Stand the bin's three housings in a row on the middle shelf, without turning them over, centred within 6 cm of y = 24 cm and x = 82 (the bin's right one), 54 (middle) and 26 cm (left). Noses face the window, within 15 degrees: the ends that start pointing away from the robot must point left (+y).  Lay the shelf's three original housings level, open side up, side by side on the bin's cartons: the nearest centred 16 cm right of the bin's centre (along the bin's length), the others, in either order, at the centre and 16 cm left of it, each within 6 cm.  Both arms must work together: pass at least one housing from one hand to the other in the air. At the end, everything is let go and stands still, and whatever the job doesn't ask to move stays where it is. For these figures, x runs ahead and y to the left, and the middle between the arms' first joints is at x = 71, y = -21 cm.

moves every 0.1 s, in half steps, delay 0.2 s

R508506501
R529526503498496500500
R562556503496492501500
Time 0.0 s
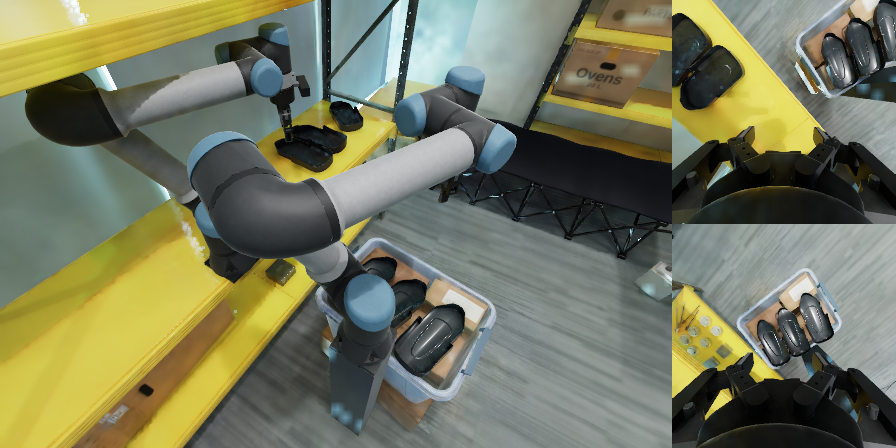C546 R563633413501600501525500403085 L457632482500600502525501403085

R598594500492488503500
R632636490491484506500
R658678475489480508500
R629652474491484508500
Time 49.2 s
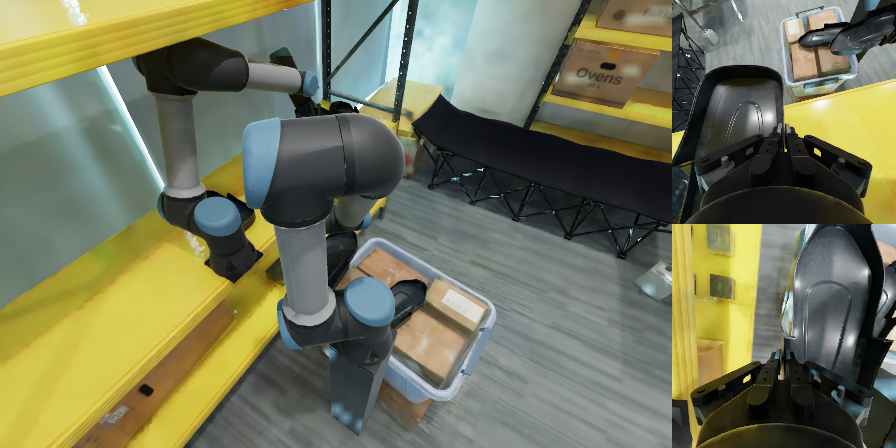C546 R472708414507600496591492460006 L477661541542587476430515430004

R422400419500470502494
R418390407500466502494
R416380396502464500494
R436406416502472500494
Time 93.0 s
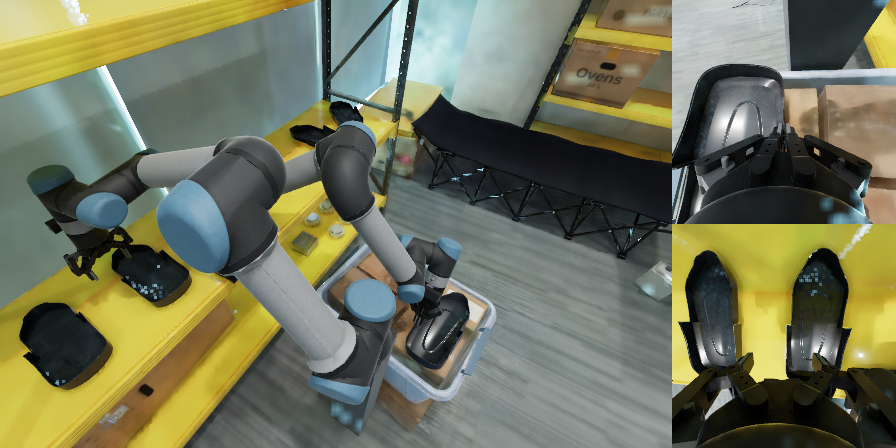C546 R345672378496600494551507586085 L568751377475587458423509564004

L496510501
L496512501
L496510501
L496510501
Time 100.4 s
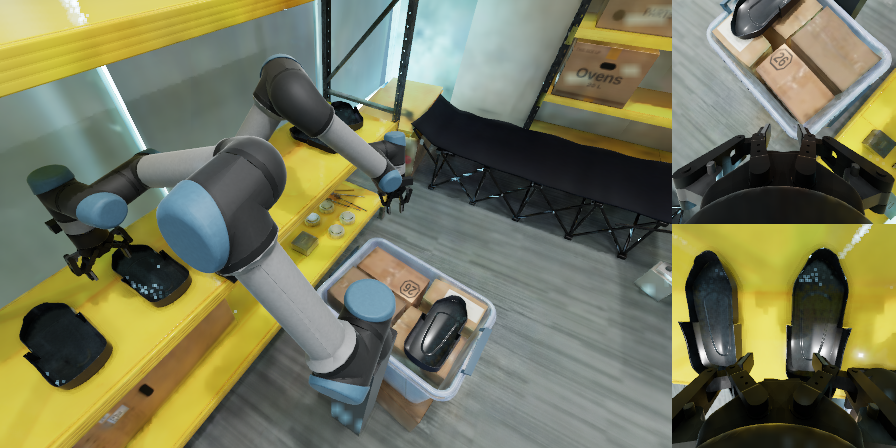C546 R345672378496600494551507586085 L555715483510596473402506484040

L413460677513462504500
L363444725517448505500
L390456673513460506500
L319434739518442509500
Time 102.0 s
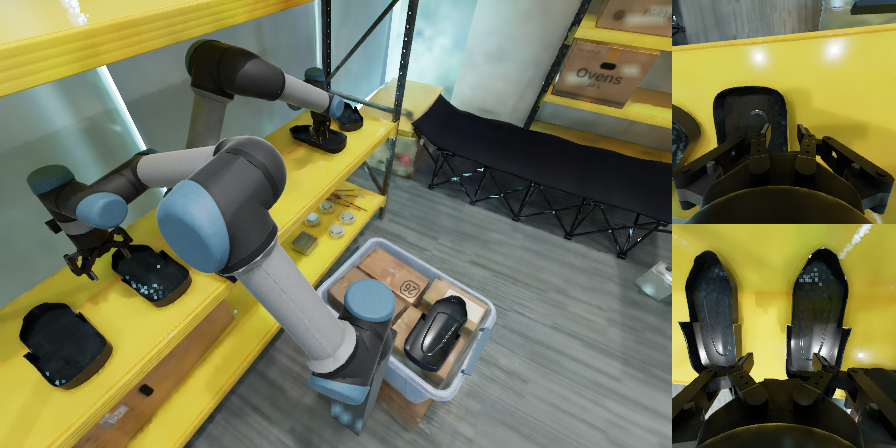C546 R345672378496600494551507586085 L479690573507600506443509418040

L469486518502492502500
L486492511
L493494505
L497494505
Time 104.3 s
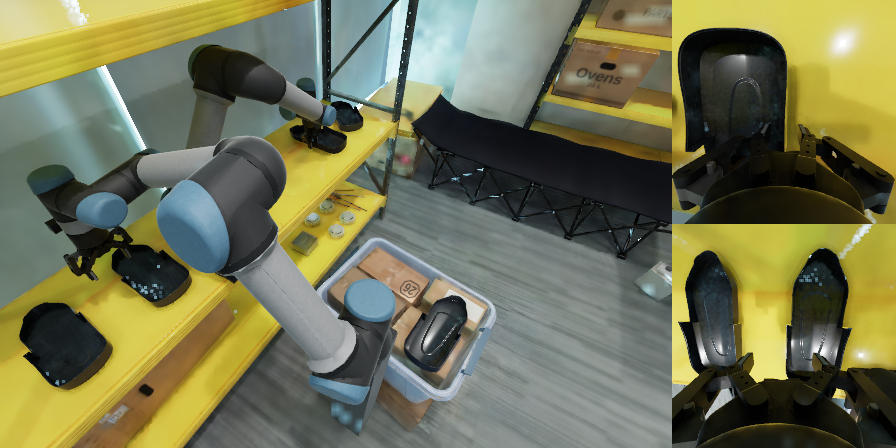C546 R345672378496600494551507586085 L469703580504599509448510415040

hold
hold
L502496500
L502496500
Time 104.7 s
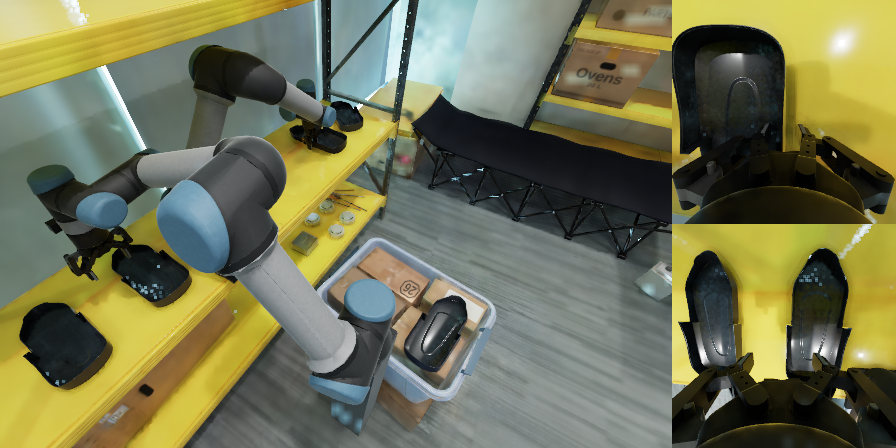C546 R345672378496600494551507586085 L469704579504600509448510415040

L502496500
L502496500
L502496500
L502496500
L502496500
L502496500
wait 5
L498500500500500500460
L498500500500500500460
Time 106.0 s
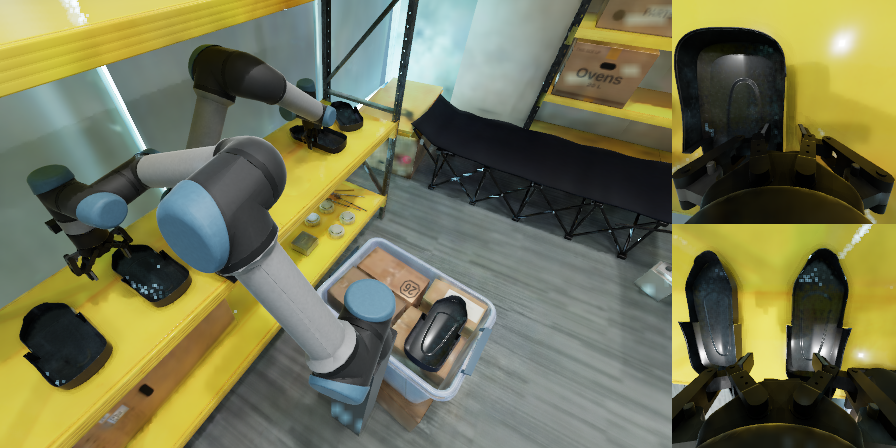C546 R345672378496600494551507586085 L469703579504599509448510415040

L498500500500500500460
hold
L500500500500500500469
L500500502500500500484
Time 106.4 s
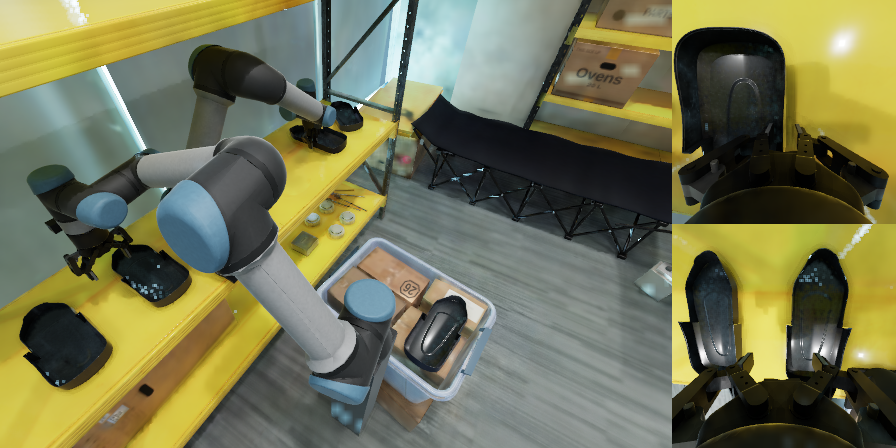C546 R345672378496600494551507586085 L469703579504599509448510415024

L500502500500500500490
L500502500500500500490
L500502500500500500490
L500502500
L500502500
L500502500
hold
L500474500502502500490
L500446500
L508408478502506500490
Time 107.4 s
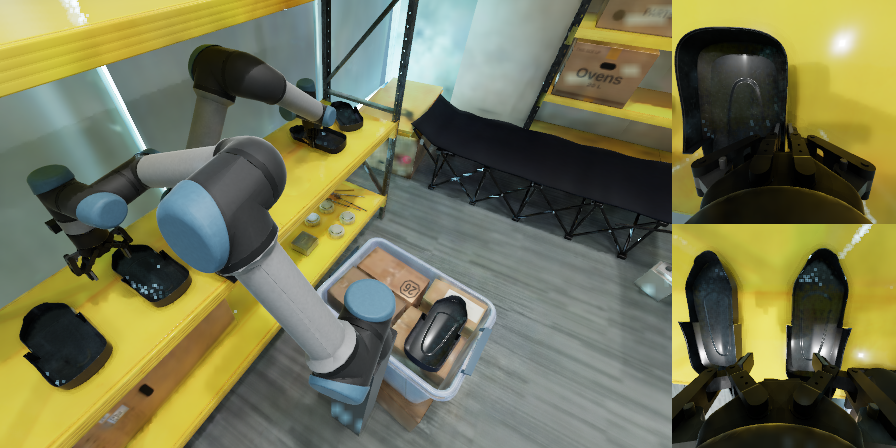C546 R345672378496600494551507586085 L469703579504599509448510415010

L517380458502510500491
L529368427502516500491
L540370399500522500491
L544378378500526500491
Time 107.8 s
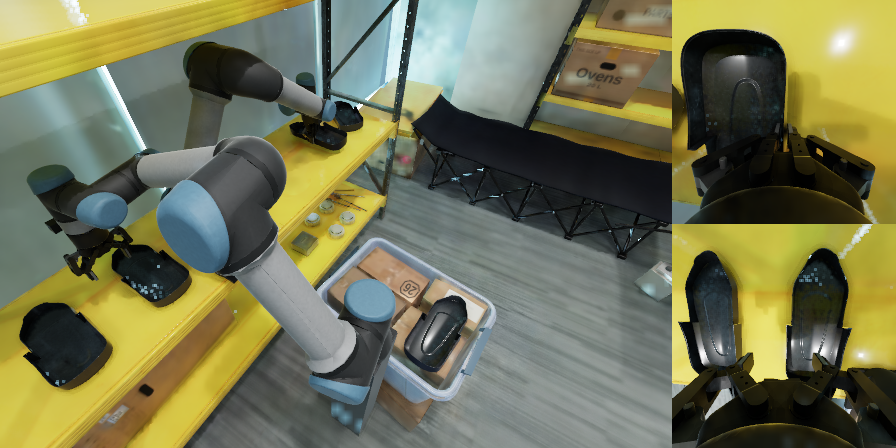C546 R345672378496600494551507586085 L470695577505599510447511416009

L536408400500522500491
L537414391500524500491
L535414384500524500491
L537408369500528500491
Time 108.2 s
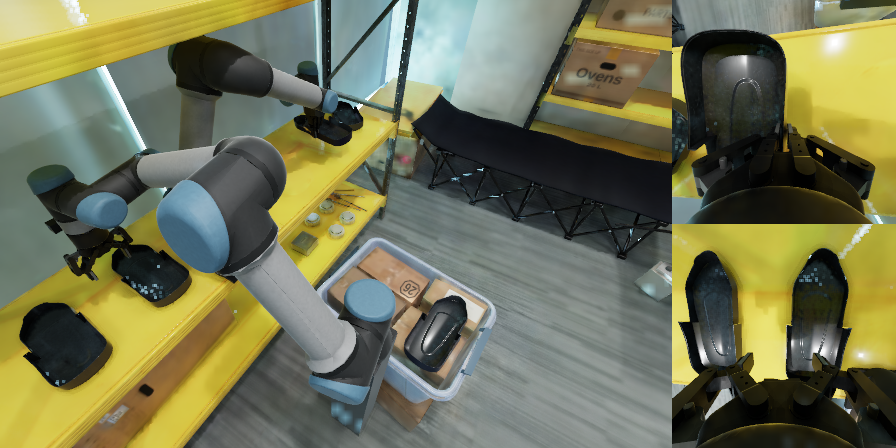C546 R345672378496600494551507586085 L474682567505599509440510421009

L529426395500522500491
L521446425500516500491
L512468455500510500491
L506482477
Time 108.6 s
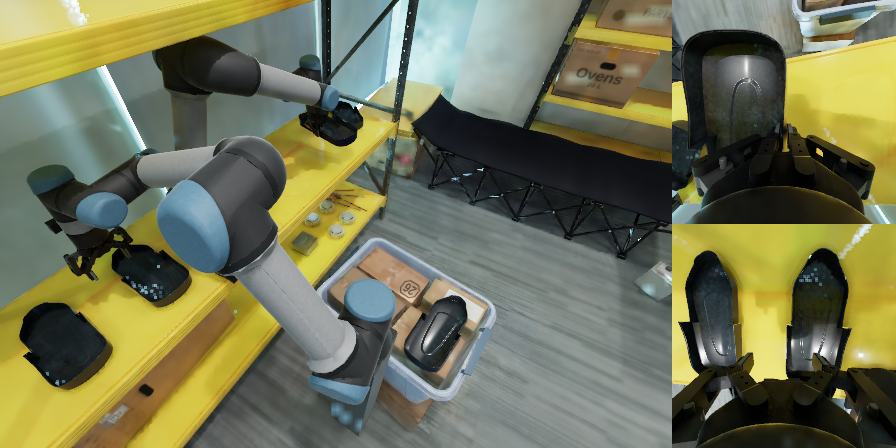C546 R345672378496600494551507586085 L478671552506599509432510428009

L504488487
L503492493
L501494496
hold
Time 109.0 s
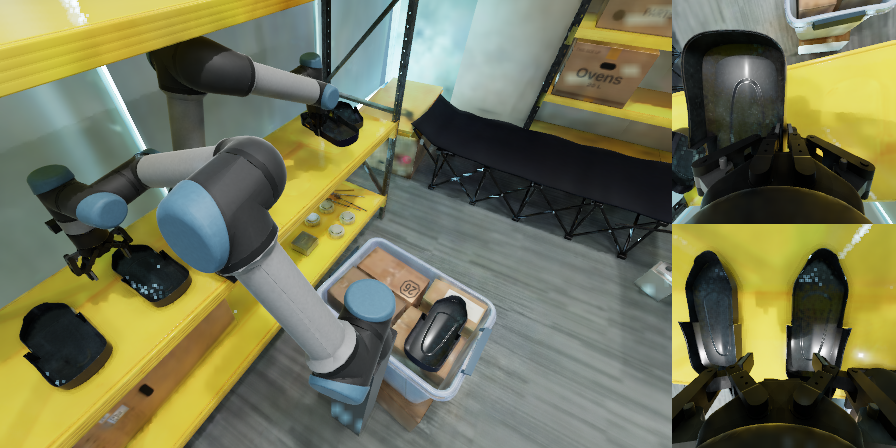C546 R345672378496600494551507586085 L479669548506599508429510430009

hold
hold
hold
hold
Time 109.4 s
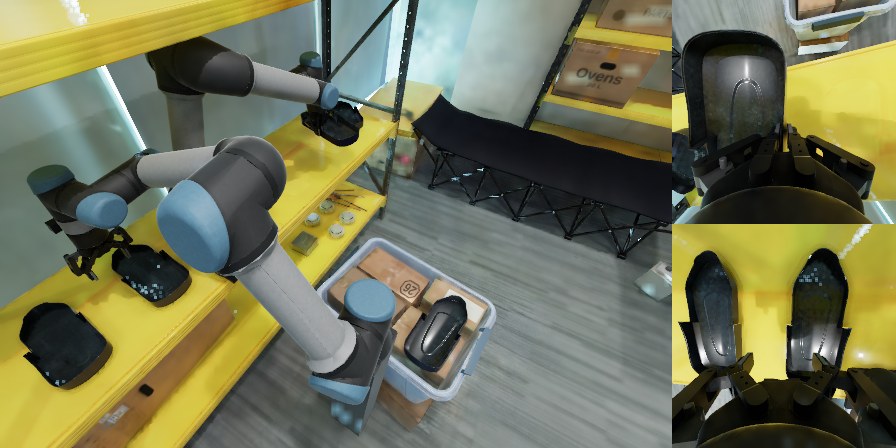C546 R345672378496600494551507586085 L479668547506599508429510430009

L512508498500502500491
L547530481502510498491
L599562455502524498491
L660600418502540498491
L714640369500556498491
L680620383500548498491
L706646338500560498491
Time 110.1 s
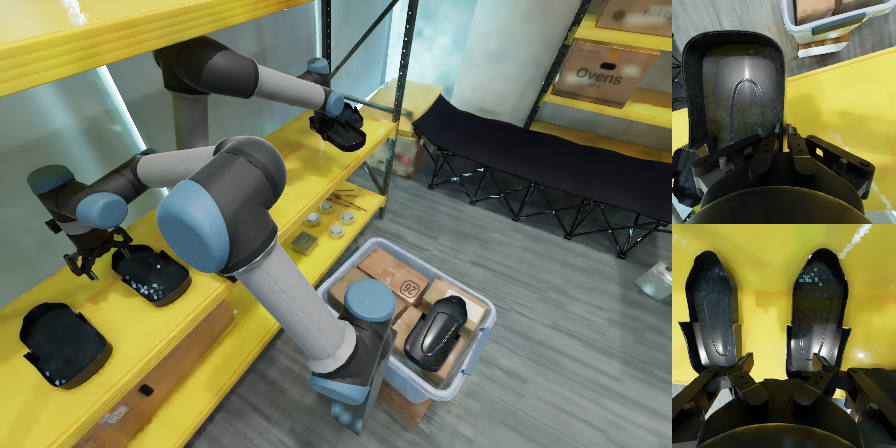C546 R345672378496600494551507586085 L489674543508599509424512436009

L651612372500544498491
L678640319500558498491
L632610356500544500491
L657642292500560498491
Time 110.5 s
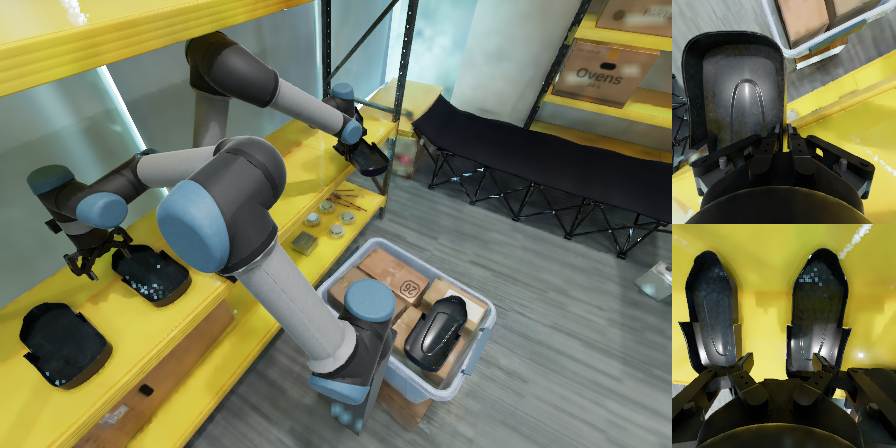C546 R345672378496600494551507586085 L513689526511599507412513455009

L617612332500548500491
L634642266500564498491
L596610315500550498491
L602638249500564498491
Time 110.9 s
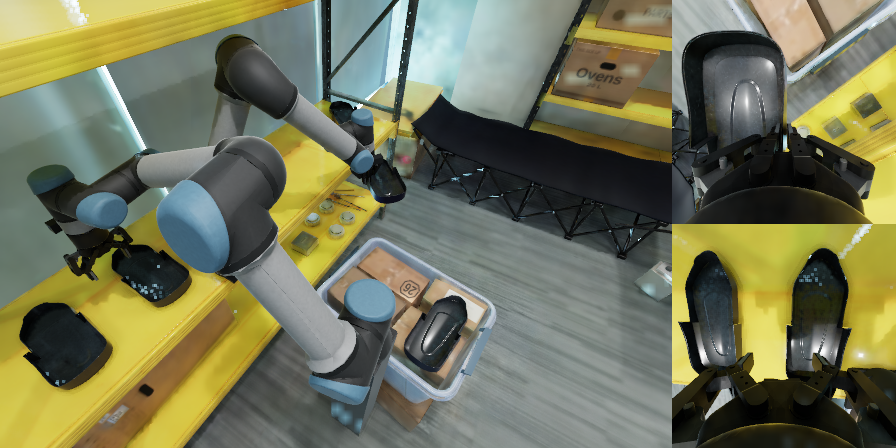C546 R345672378496600494551507586085 L531703505513599504404513475009

L571608304500550498491
L566632244500564498491
L542602301500550500491
L531620250498562498491
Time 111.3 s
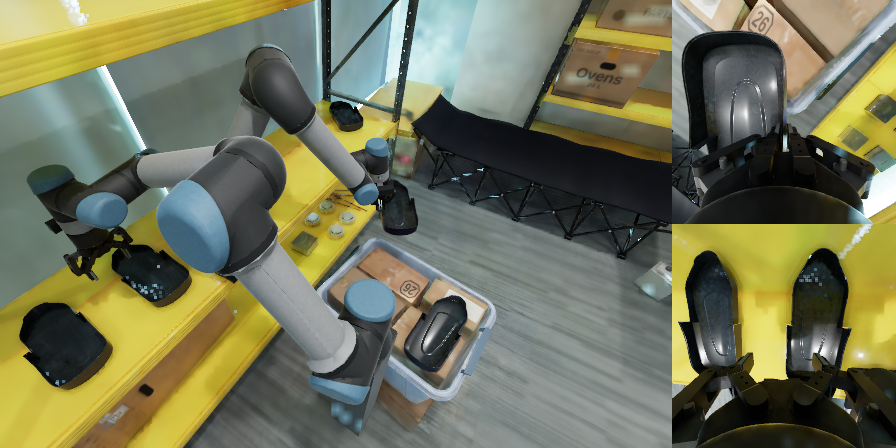C546 R345672378496600494551507586085 L543717479514599501401514499009

L518592310498548500491
L502606268498558498491
L481614245500564498491
L478592293500552498491
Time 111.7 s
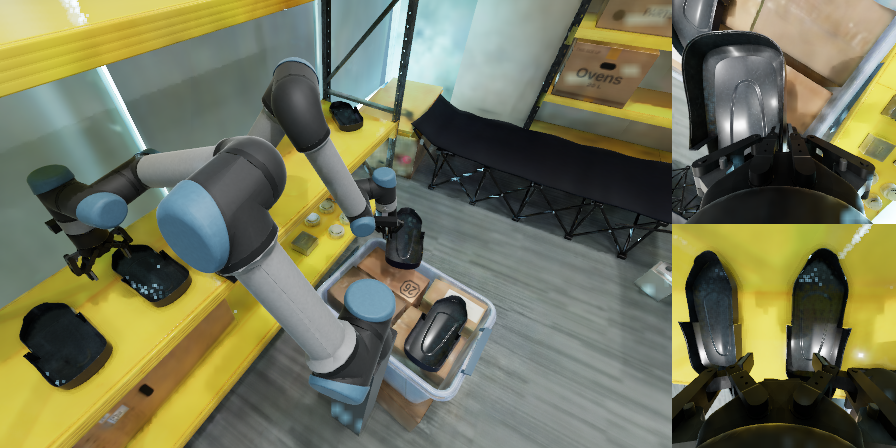C546 R345672378496600494551507586085 L548729456515599497403515519009

L463592287500556498491
L451584304500554498491
L447576323500550500491
L452560360500540500491
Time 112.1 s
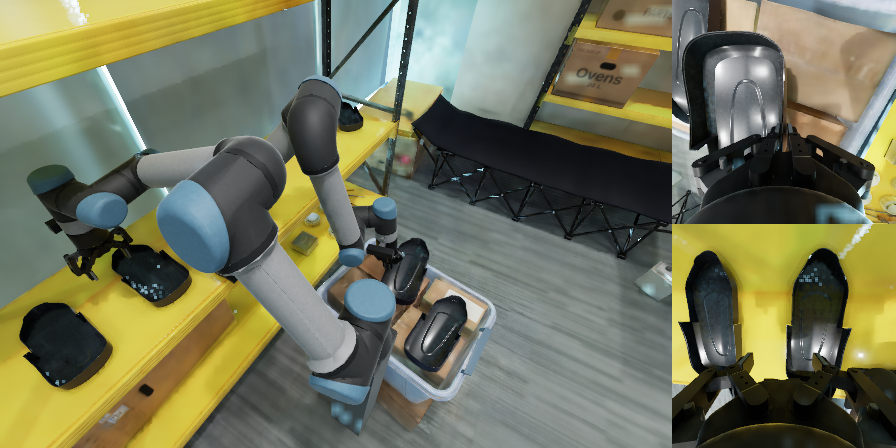C546 R345672378496600494551507586085 L546741426515599493411516544009

L462542407500526500491
L476528446500516500491
L485516472500508500491
L492512487
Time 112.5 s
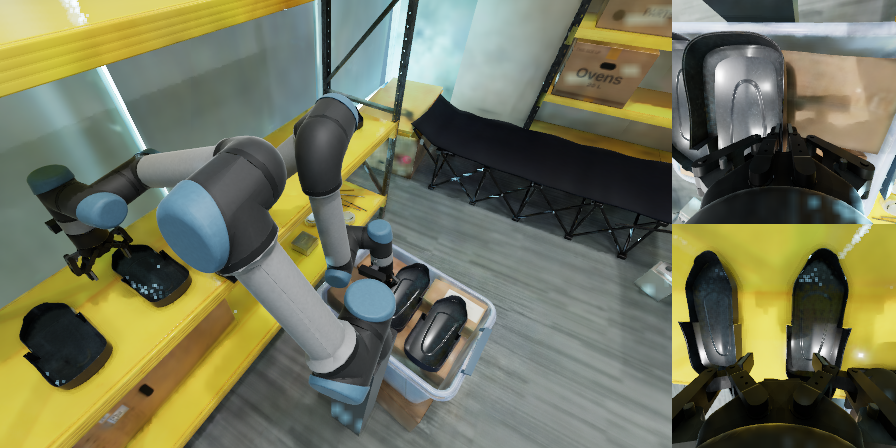C546 R345672378496600494551507586085 L541748408514599490420517558009

L495508495
L496506499
L496506499
L498504500
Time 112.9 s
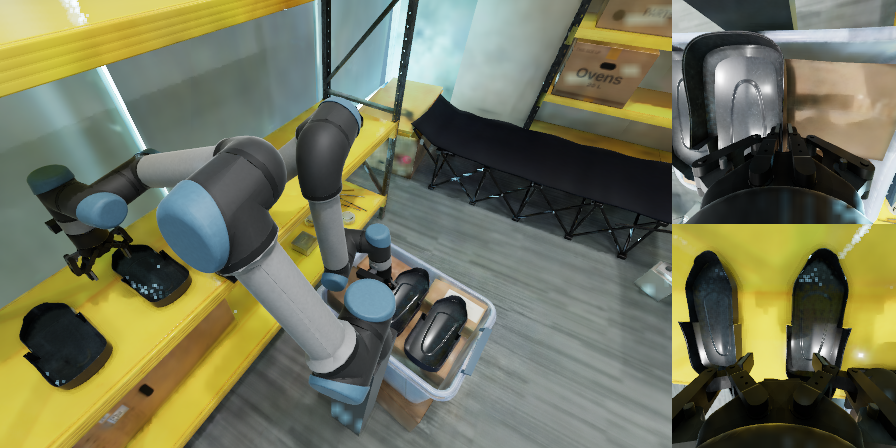C546 R345672378496600494551507586085 L540749405514599490422517560009

hold
hold
hold
hold
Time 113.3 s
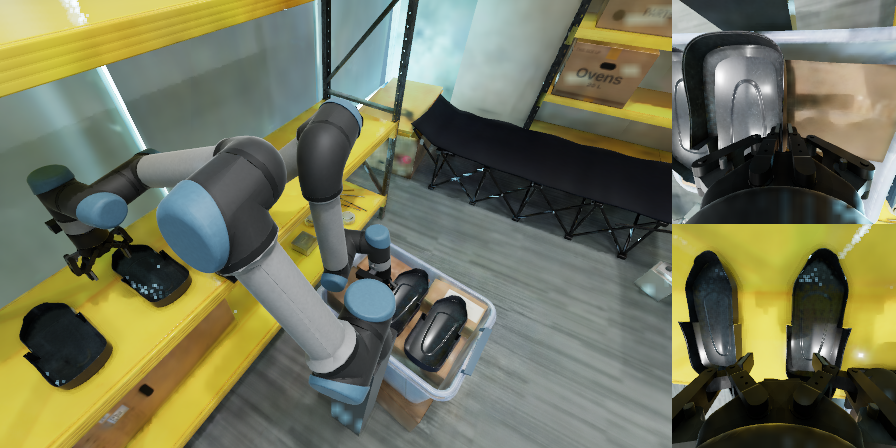C546 R345672378496600494551507586085 L539750405514599490422517560009

hold
L500500500
L500502502498502502491
L500504502
L500506502
L500508502501504504491
L500508502
L500508502
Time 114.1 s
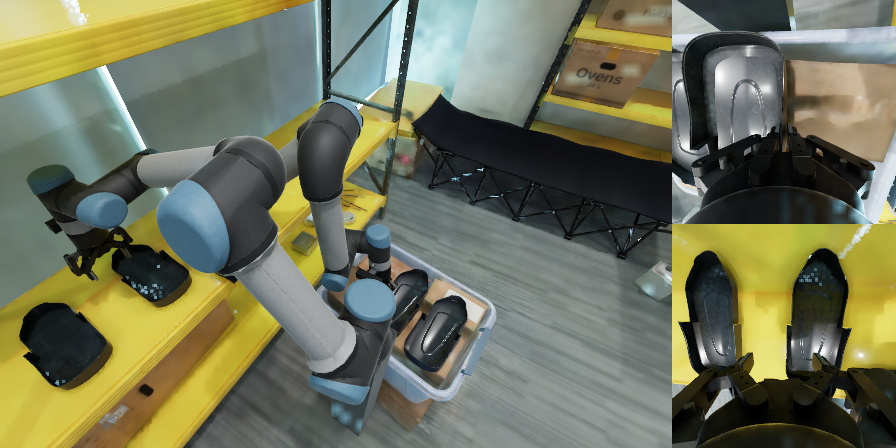C546 R345672378496600494551507586085 L539751405513599490422517561009

L500508502
L500508500
L500510500
L500510500
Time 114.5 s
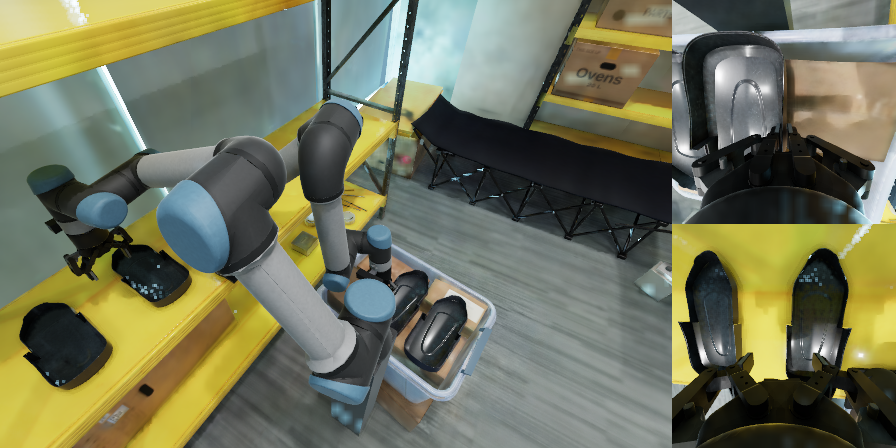C546 R345672378496600494551507586085 L539751406512599490423515562009

L502510500
L502508500
L502508500
L502508500
